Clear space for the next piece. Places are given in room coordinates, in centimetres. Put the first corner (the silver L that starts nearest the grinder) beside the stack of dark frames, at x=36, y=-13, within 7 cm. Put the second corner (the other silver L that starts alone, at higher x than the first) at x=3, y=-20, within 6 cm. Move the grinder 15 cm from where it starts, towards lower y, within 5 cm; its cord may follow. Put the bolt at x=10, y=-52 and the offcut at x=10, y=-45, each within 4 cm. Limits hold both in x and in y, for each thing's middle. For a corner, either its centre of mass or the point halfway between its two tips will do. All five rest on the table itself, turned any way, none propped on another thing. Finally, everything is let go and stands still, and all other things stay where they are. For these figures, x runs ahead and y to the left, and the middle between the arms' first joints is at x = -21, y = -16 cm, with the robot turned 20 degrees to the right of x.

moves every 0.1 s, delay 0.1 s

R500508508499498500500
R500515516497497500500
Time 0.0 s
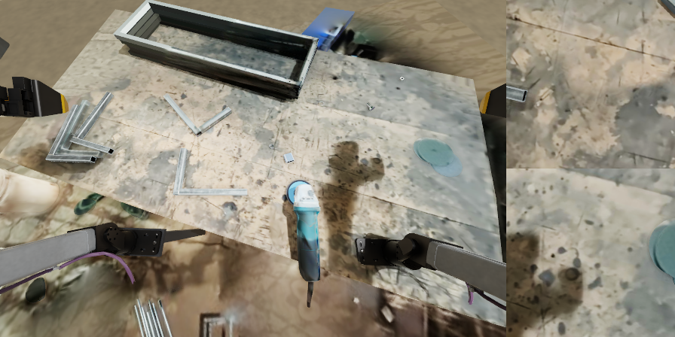C570 R610564301502586551600499497093 L387566307503589546600499495093

R501530533494493499492
R502540546493490499492
R501548556493487498489
R502549559494486498493
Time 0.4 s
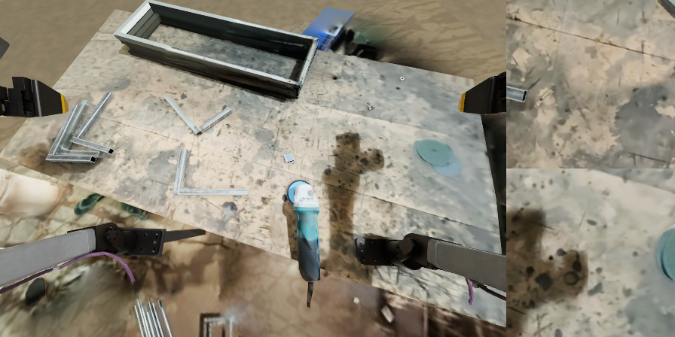C570 R611576312499591541600500504083 L387566307503589546600499495093

R501547561495485497490
R500546562495485497493
R500543563496484498490
R500539564497484498493
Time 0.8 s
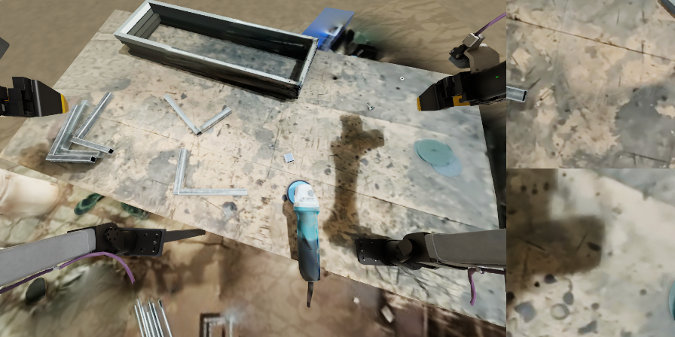C570 R611593327495595530599501515072 L387566307503589546600499495093

R500541560496484498490
R499545556495483498493
R497549548494484499492
R497550540493485499495
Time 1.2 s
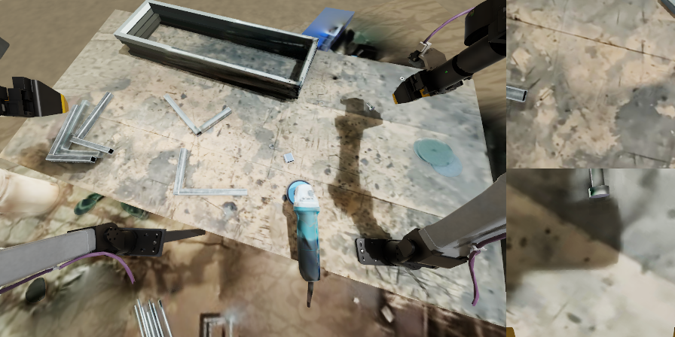C570 R612612348493597522595500530060 L387566307503589546600499495093

R497540526494488499495
R496531516494490500500
R496515505495493500500
R496505501497495500500
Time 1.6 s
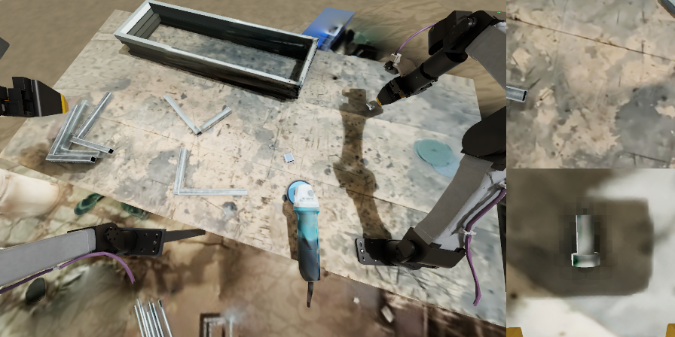C570 R613623358492598519592500538055 L387566307503589546600499495093

R495502495496497500500
R495502493496497500500
R495502493496497500500
R496502493496498500500
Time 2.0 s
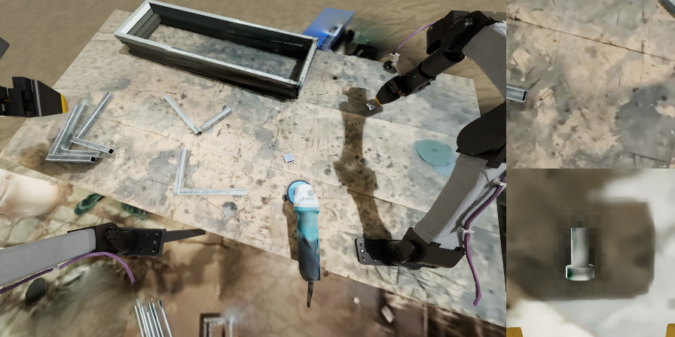C570 R612623358492598519592500539055 L387566307503589546600499495093

R496502494496498500500
R498502496497499500500
R499502498
R500504498
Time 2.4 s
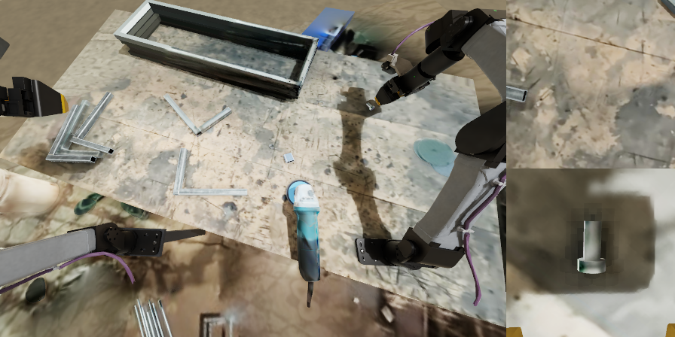C570 R611623357491598517591501541055 L387566307503589546600499495093

R500504499
R500502500
hold
hold
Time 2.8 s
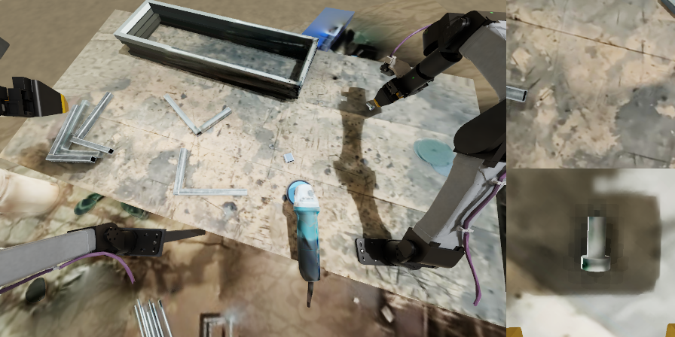C570 R611624356491598515591502541055 L387566307503589546600499495093

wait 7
R500510507502502500500
R499521512503503500500
R498531513502505500500
R497541512500506500500
R497542506498505501500
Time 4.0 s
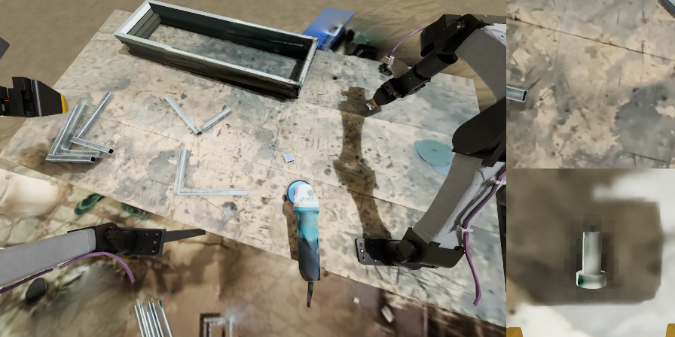C570 R610628359491598517592501540055 L387566307503589546600499495093

R498537503498504501500
R500525501499504500500
R501515502500503500500
R501511502501503500500
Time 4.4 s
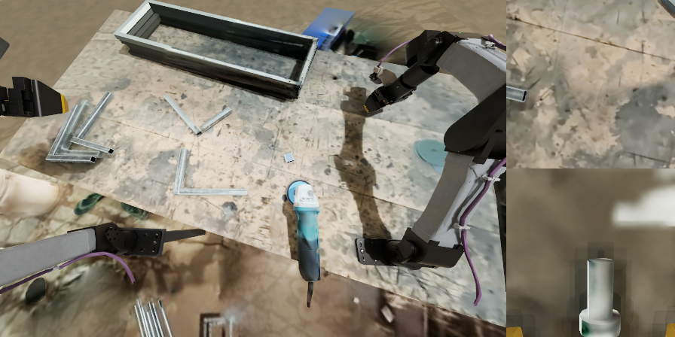C570 R610635359491598515592503539055 L387566307503589546600499495093

R501511501
R501511500
R500510499
R500507499
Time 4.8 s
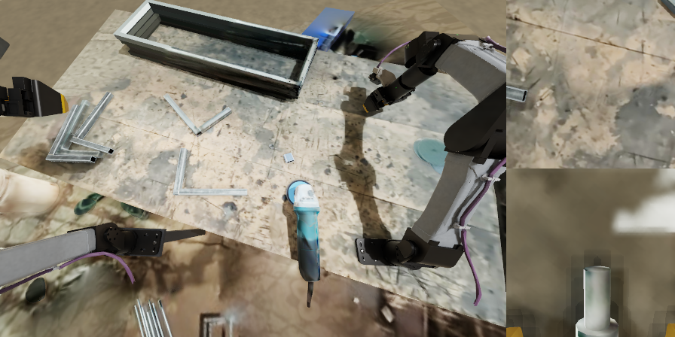C570 R610637359491598515592503538055 L387566307503589546600499495093

R501504500
hold
hold
hold
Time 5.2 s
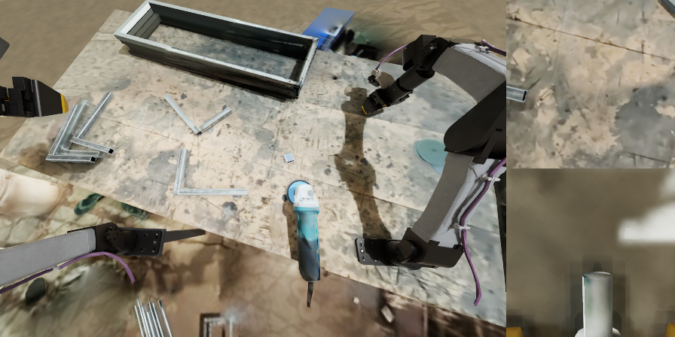C570 R610638359491598516593503537055 L387566307503589546600499495093

hold
R500499499499500500460
R500499499499500500460
R500499499500500500464
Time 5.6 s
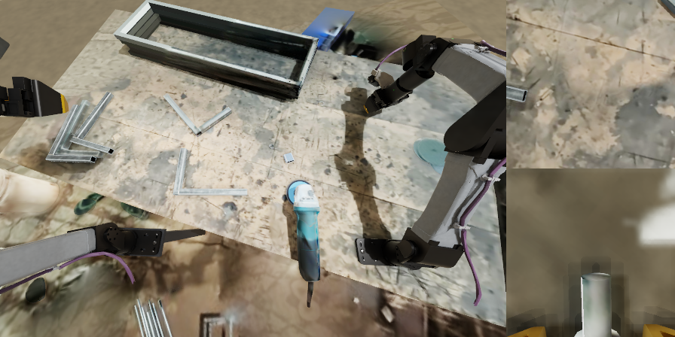C570 R610638359491598516593502537018 L387566307503589546600499495093

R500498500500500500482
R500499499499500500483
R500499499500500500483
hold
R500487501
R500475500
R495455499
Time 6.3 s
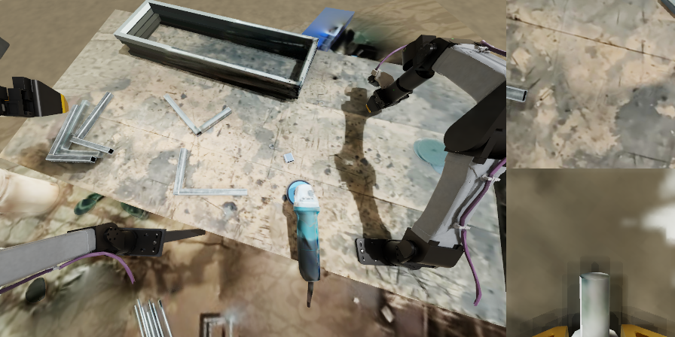C570 R610637359491598515593502537017 L387566307503589546600499495093

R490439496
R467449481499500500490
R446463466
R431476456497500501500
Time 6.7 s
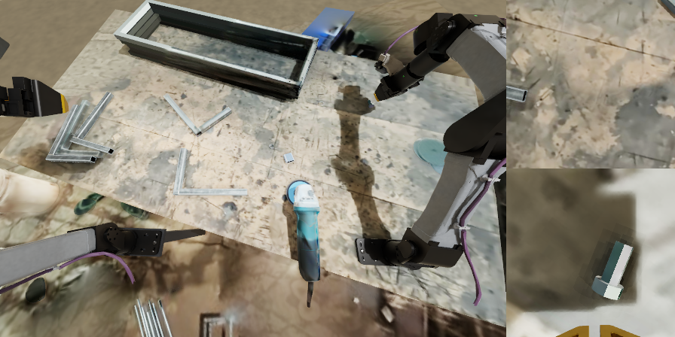C570 R603626357492599515593502537000 L387566307503589546600499495093

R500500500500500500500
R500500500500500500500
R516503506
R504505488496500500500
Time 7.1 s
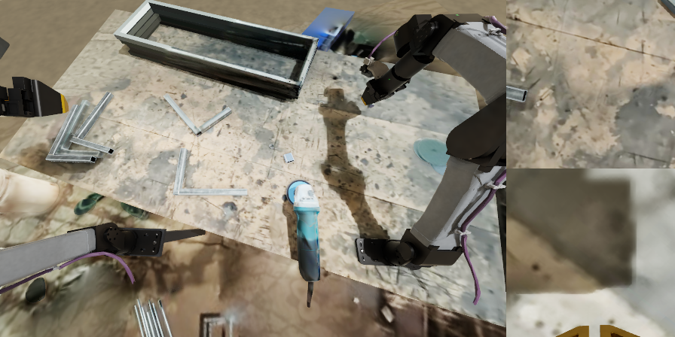C570 R596625354492599513593503538000 L387566307503589546600499495093

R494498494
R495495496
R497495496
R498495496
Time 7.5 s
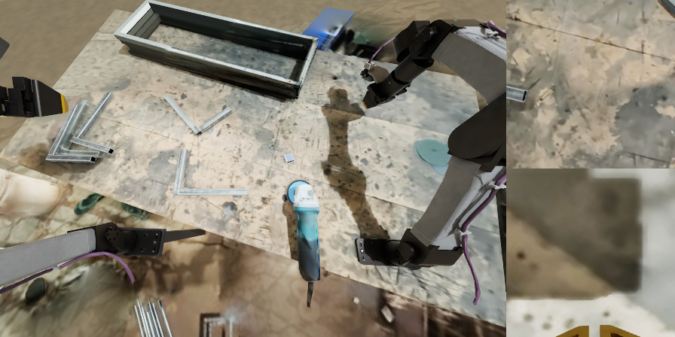C570 R597626353492599511593503537000 L387566307503589546600499495093

R498495496
R506493500504510501515
R514491504509521501515
R522486512514532500527
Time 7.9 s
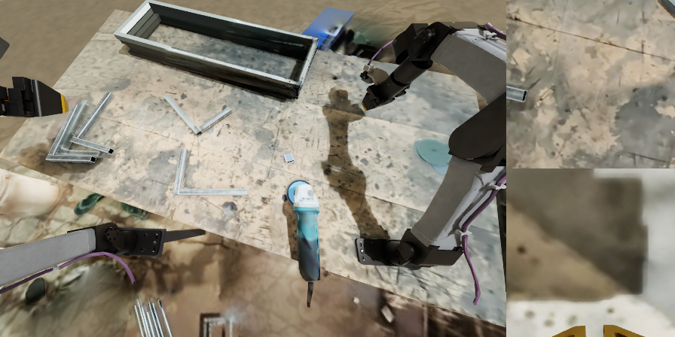C570 R596629349492599508594505533014 L387566307503589546600499495093

R527479524521538499516
R532476530524541499522
R532477530523541498515
R524481526519530499508
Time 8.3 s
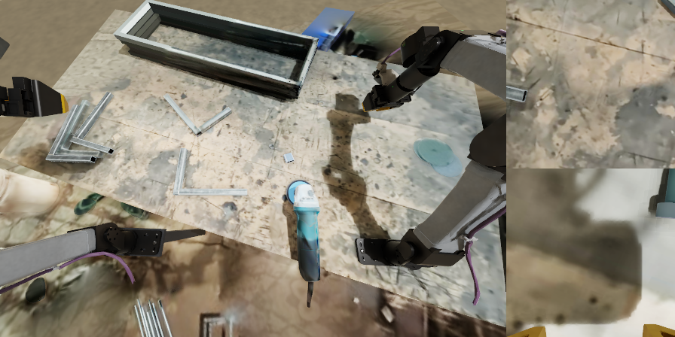C570 R602627351498598521600502499043 L387566307503589546600499495093

R517484523515519498500
R512486517511511498500
R510485515509507498500
R509485513508506498500
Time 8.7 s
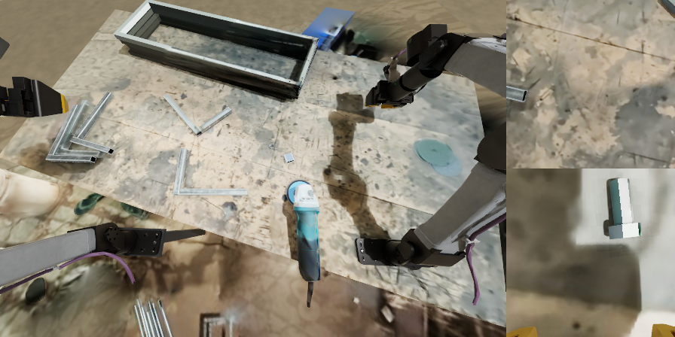C570 R604626354502596527599502487043 L387566307503589546600499495093

R509486512508505498500
R508486511507503498500
R506488508506502499500
R503493505503501499500
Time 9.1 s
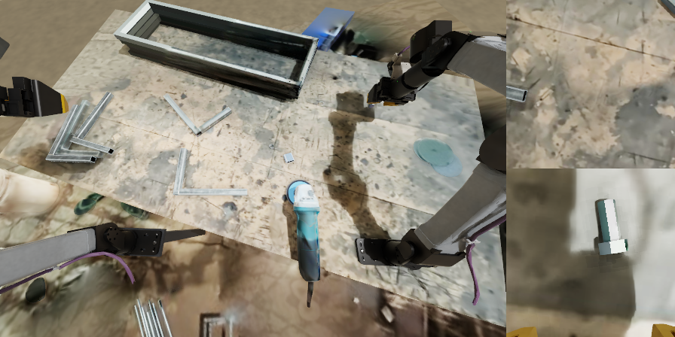C570 R606623356504595532599502483043 L387566307503589546600499495093

R501498502
hold
hold
hold
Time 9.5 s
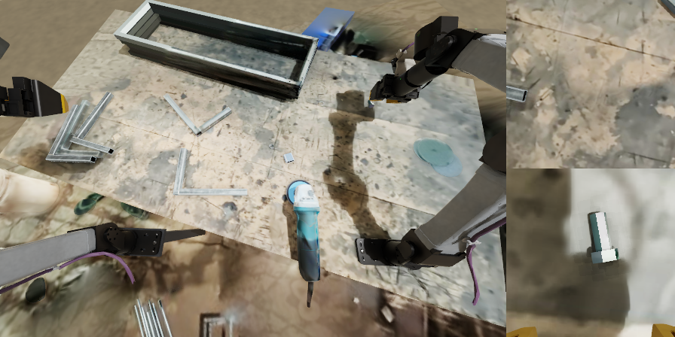C570 R607622357505594534598501482043 L387566307503589546600499495093

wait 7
R502512507500495500500
R505523515501490500500
R508535519501487501500
R509546521500485501500
R506546516498488502500
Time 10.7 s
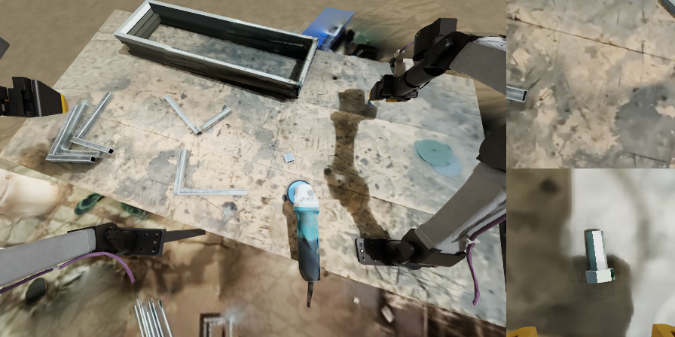C570 R610628360504594535599500490043 L387566307503589546600499495093

R500539512498491502500
R496524510500493502500
R496514509501495503500
R496510507501496503500
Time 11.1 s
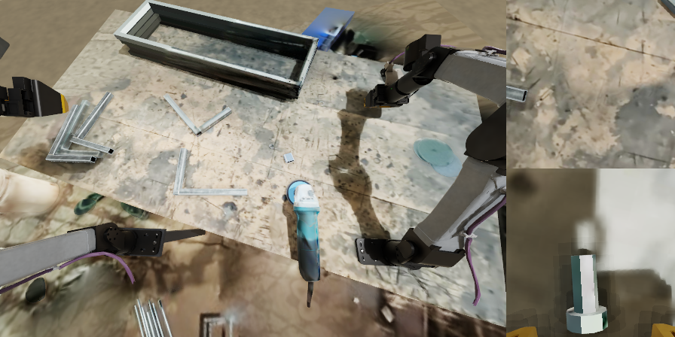C570 R611635362503594533600499495043 L387566307503589546600499495093

R496511506500497503500
R496512504499497503500
R496513504499497503500
R497513502499498502500
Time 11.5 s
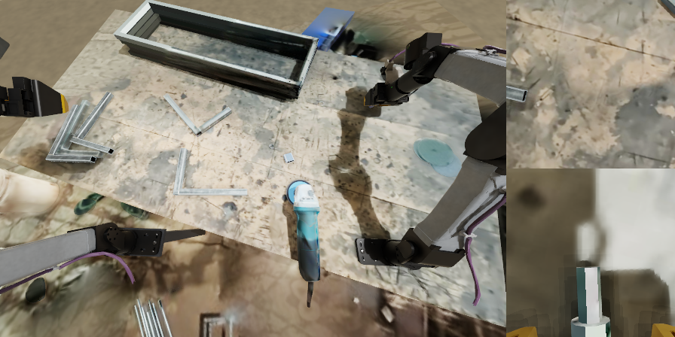C570 R610635363501594534600500497043 L387566307503589546600499495093

R498510500
R500504500
hold
hold
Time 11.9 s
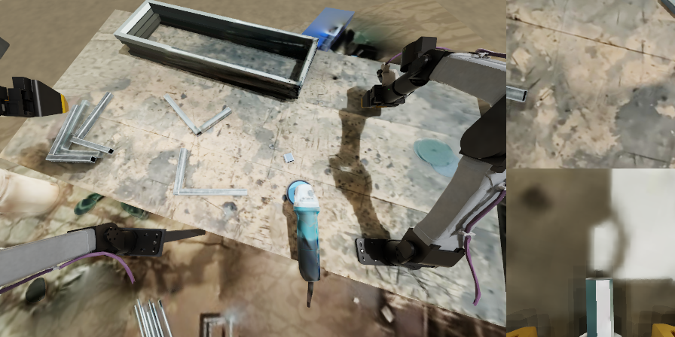C570 R609637363499594534600502498043 L387566307503589546600499495093

R501501498
R501501498
R501501498499500500460
R500501498499500500460
R500501498499500500478
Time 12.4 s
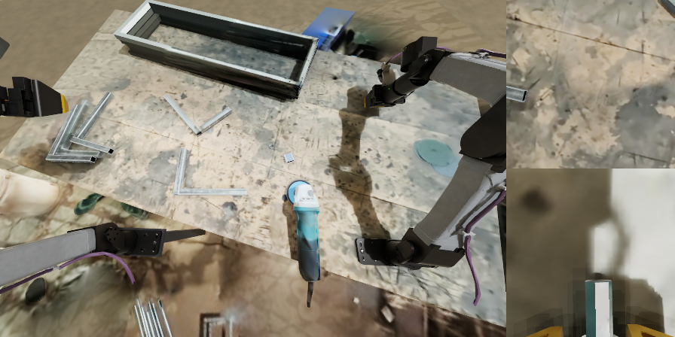C570 R610637364499594534600502498017 L387566307503589546600499495093

R500501498499500500484
R500501498499500500484
R499501498499500500484
R500489498
R500477498
R494457495
R489439494
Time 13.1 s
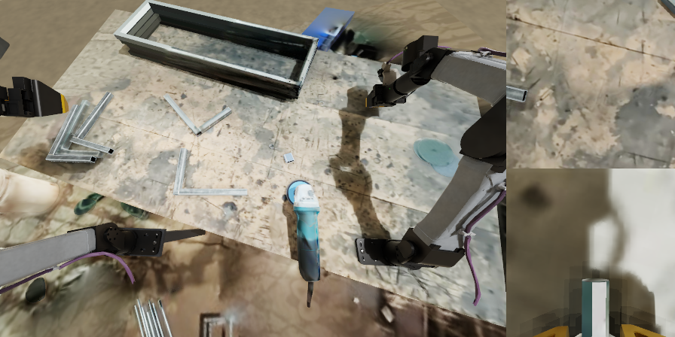C570 R610634364499594533600502498017 L387566307503589546600499495093

R467444479
R447452466
R429462455
R424470454
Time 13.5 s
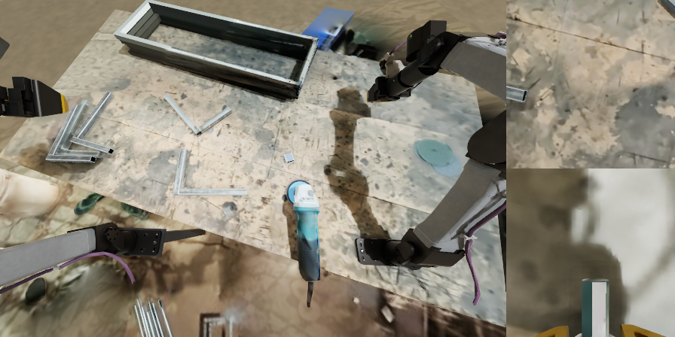C570 R600626358497595532600503500017 L387566307503589546600499495093

R431477459504504499490
R438480465506507499490
R440482470508508499490
R438483474510508500490
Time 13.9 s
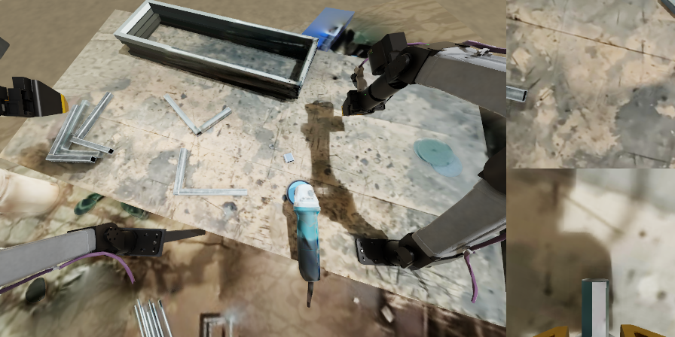C570 R575624343496596527600503505017 L387566307503589546600499495093

R448498480511508500490
R459513485511509501490
R481521493509509500490
R497521501508509500490
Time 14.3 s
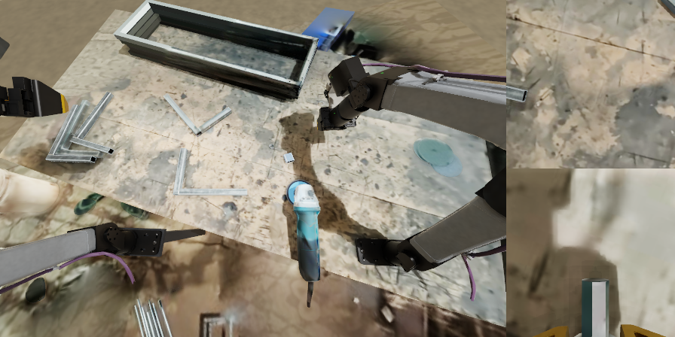C570 R555632331496596529600502505017 L387566307503589546600499495093

R504514507507507499490
R505514504505506498490
R505510503503505498490
R506508501502504497490
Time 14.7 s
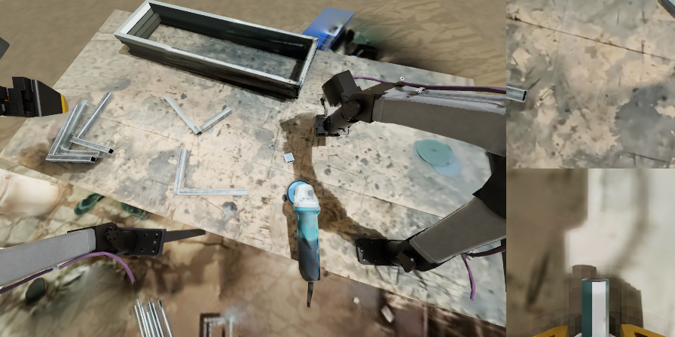C570 R555635332496595532600503502017 L387566307503589546600499495093

R505504501502504497490
R505502501502504498490
R505502501502504498490
R505502500502504497490
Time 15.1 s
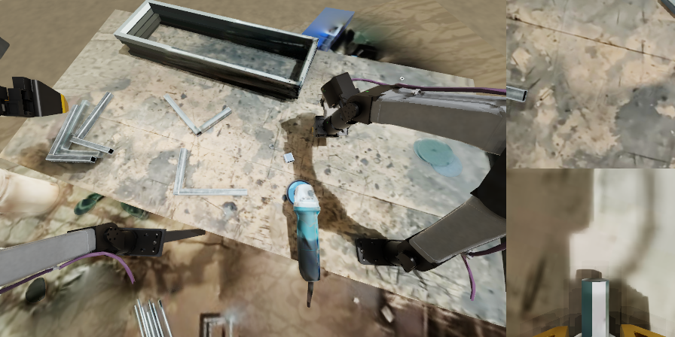C570 R555636332497595532600503501017 L387566307503589546600499495093

R505501500501503498490
R503500500
hold
hold
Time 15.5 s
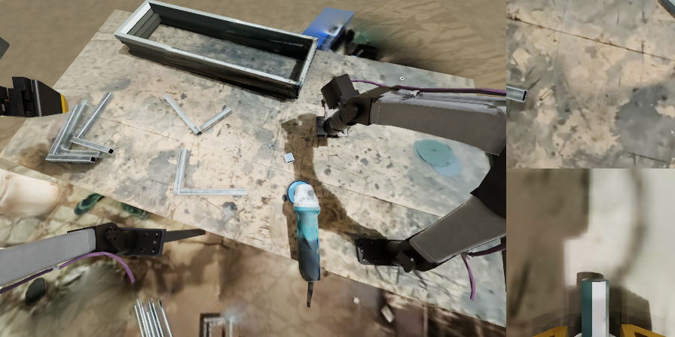C570 R556637332499594533600502498017 L387566307503589546600499495093

R500499500500500500524
R500499500500500500524
R500499500500500500519
hold
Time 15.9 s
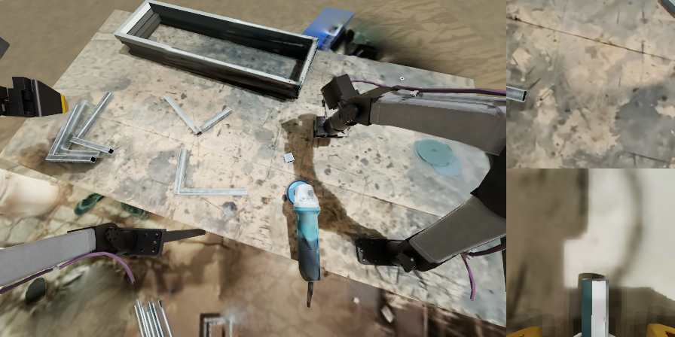C570 R557637332500594533600501498039 L387566307503589546600499495093

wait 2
R499487500
R500475500
R499452499498497500500
R497428499496495500500
R477429483491489500512
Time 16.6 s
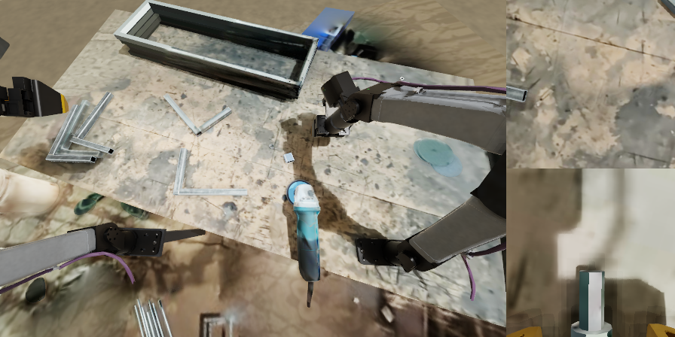C570 R556631333501595531600500498039 L387566307503589546600499495093

R461441462486485499512
R448467439480481498513
R441486426476480497507
R447503429475483497510
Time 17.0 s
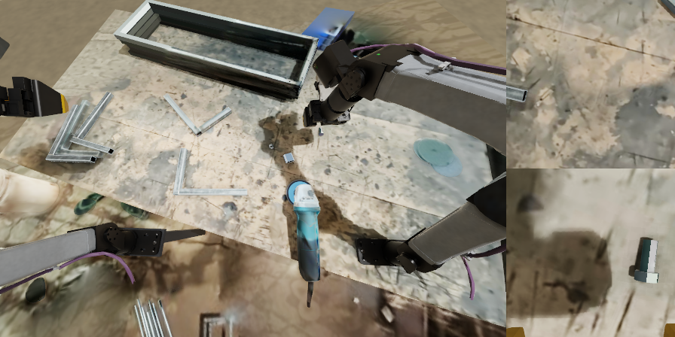C570 R540616325497597524599500515057 L387566307503589546600499495093

R453515437476487497506
R467522451479491497506
R477520462483494498500
R488509476488498499500
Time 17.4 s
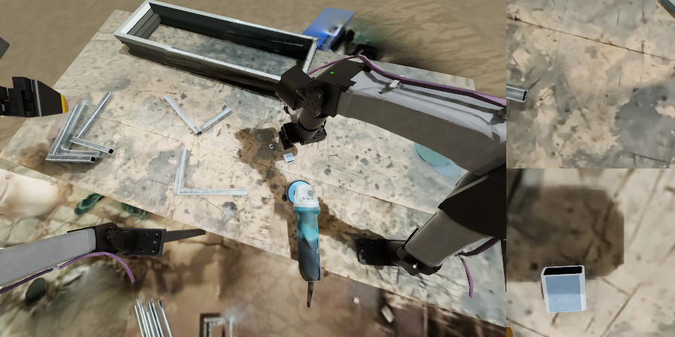C570 R526622310499600507596499529065 L387566307503589546600499495093

R494500485492500500500
R498495490494500501500
R499495491494500501500
R500496491494500501500
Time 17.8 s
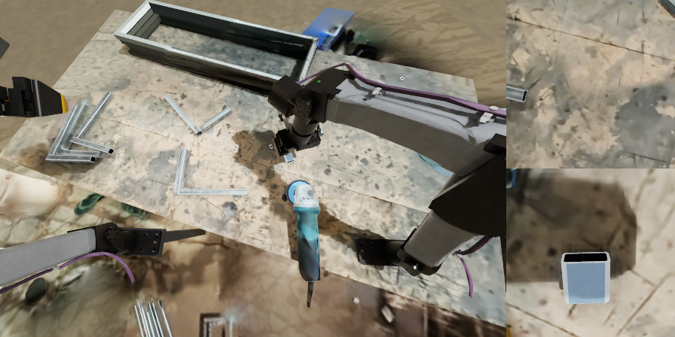C570 R525623308499600505596500529065 L387566307503589546600499495093

R500495491494500500500
R500497492495500500500
R501499494496500500500
R502502495497500499500
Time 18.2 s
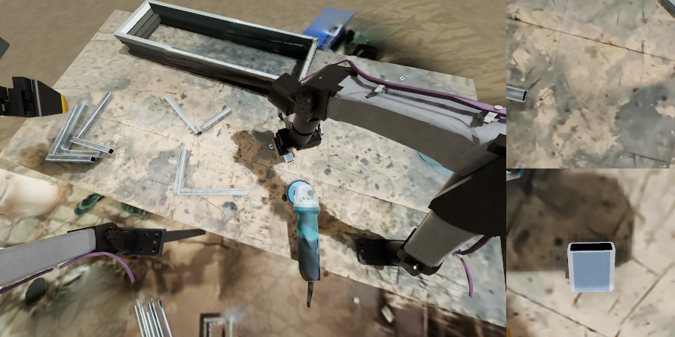C570 R525622307498600502596502529065 L387566307503589546600499495093

R501502497
hold
hold
R499499502
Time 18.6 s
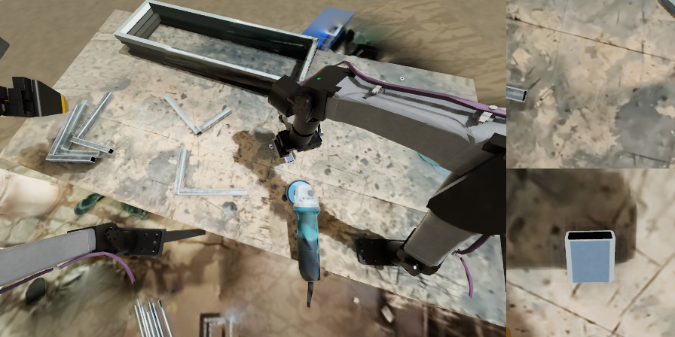C570 R525623306499600500596501529065 L387566307503589546600499495093

R499498502
hold
hold
hold
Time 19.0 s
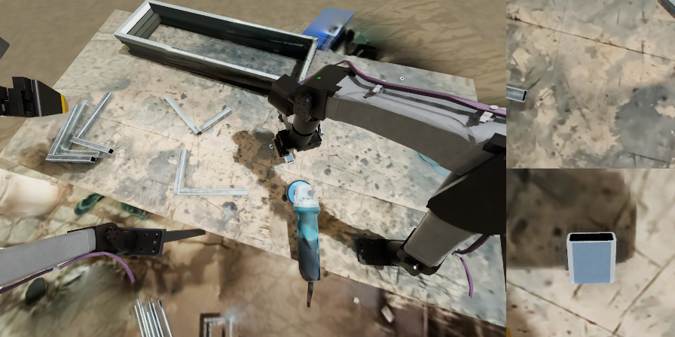C570 R525622306499600500596501529065 L387566307503589546600499495093

hold
R498513504502500501500
R495525507503500502500
R496537507503501502500
R498545505
R500541503501501500500
R500533502501500500500
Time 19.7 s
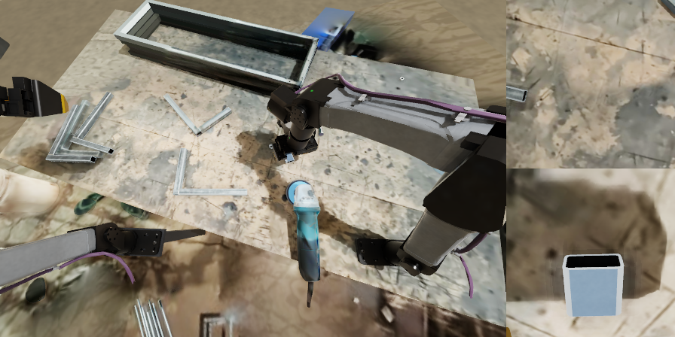C570 R525632306499600499596501528065 L387566307503589546600499495093

R499520503
R500513503
R500509502
R501509501
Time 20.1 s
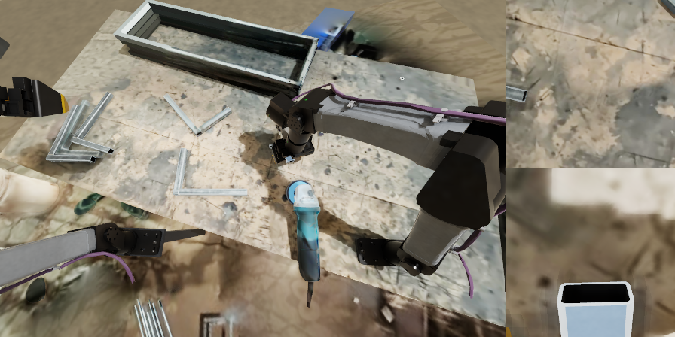C570 R525635306499600500596501528065 L387566307503589546600499495093

R502509500
R502509500
R502507500
R500503502
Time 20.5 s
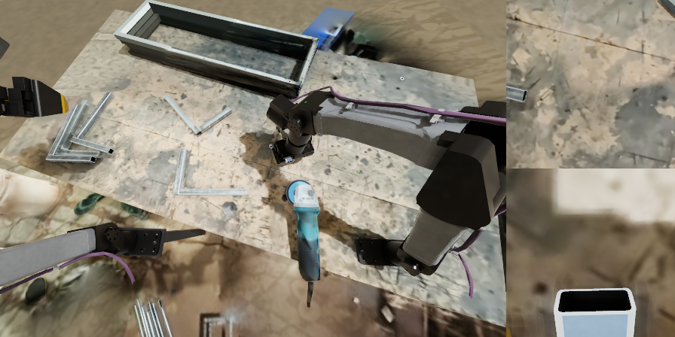C570 R525637306499600500596501528065 L387566307503589546600499495093

R500501502
hold
hold
hold
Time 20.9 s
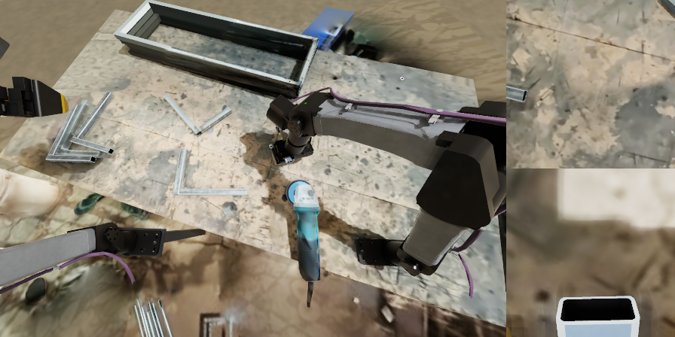C570 R524637307498600501596502528065 L387566307503589546600499495093

R502501500
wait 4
R501500500500500499460
R501500500500500500460
R501500500500500500460
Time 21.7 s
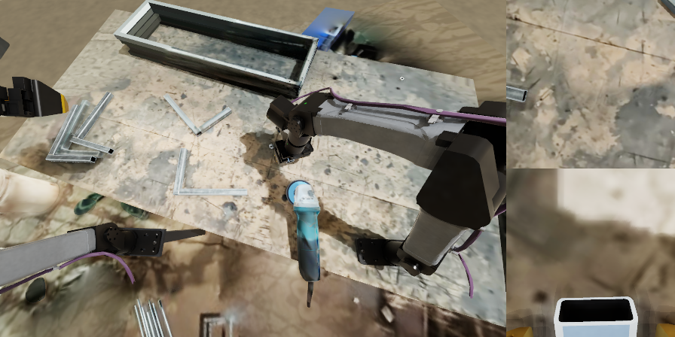C570 R525638307498600501596501528029 L387566307503589546600499495093

R501500500499500500471
R501500500500500500472
R501500500500500500472
R501487499
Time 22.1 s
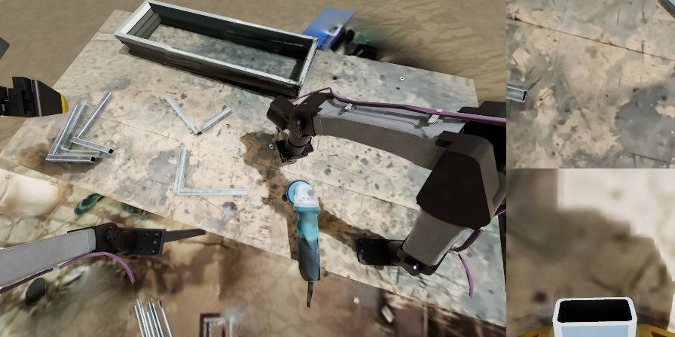C570 R525638307498600501596501528029 L387566307503589546600499495093

R501474499
R505453506
R508432514
R519439538
R534458552
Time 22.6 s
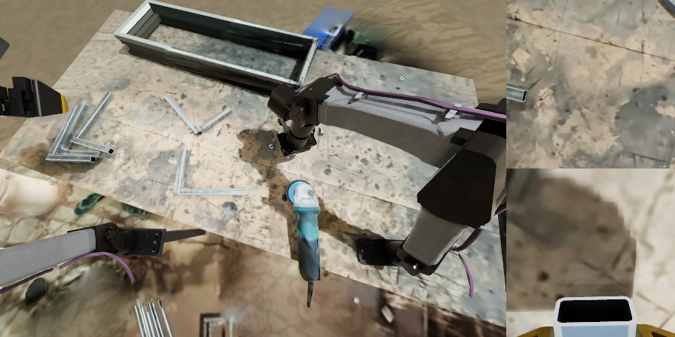C570 R525628311497600502596502527029 L387566307503589546600499495093

R538498552499498499490
R533530546498497498490
R516542521497495498490
R499537510500494500490
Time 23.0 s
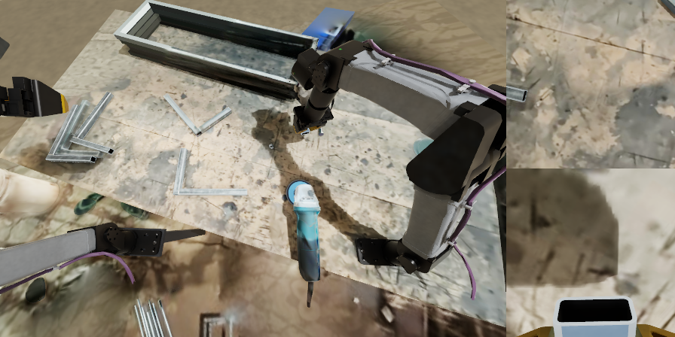C570 R540630329499600500598501522029 L387566307503589546600499495093

R491523501502494502490
R492517498501495501490
R492509500501496501490
R491503502502497502490
